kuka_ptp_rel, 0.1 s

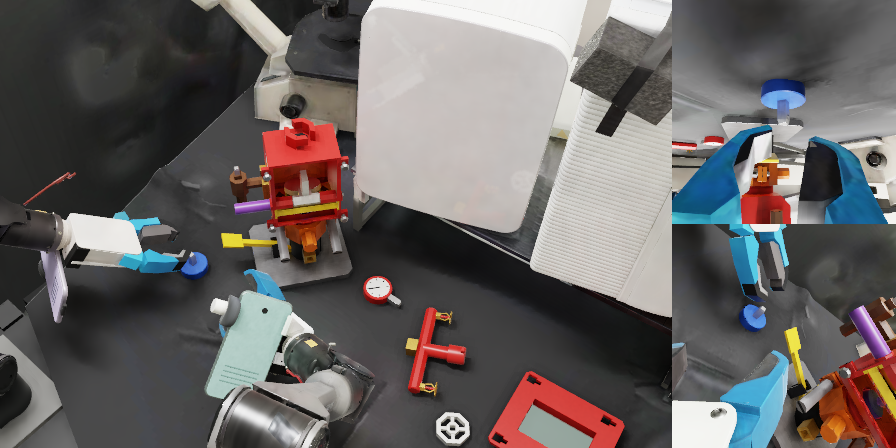R joints 10 90 -30 -82 -57 128, 298 8 93, 33 86 -38, 73 3 69, 76. L joints 18 67 -31 -55 41 42, 337 170 67, 65 -40 -64, 53 85 1, 31. Camera -191 -482 1119, 53 34 -78, 54 -84 0

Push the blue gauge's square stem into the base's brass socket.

R: PTP_REL {A1 0.00, A2 0.07, A3 0.07, A4 0.04, A5 -0.01, A6 0.01}
R: GRIP(76.2)
L: PTP_REL {A1 -4.31, A2 -1.63, A3 0.83, A4 3.35, A5 -4.46, A6 -8.48}
L: GRIP(31.4)
